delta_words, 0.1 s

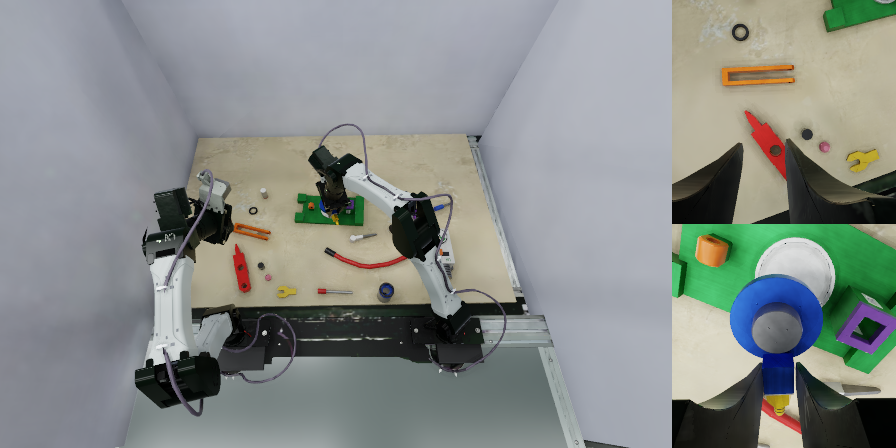R -18 889 535, -17 96 22, 94 8 34, 22. L -301 744 403, 23 68 70, 94 3 -34, 33. Camera 966, -1 88 48, 100 1 0

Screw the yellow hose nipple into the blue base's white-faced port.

R right 6 down 18 away 12 tipaway 3 tipright 3 close 14 L right 1 down 6 near 5 tipnear 2 ccw 1 tipright 1 open 1
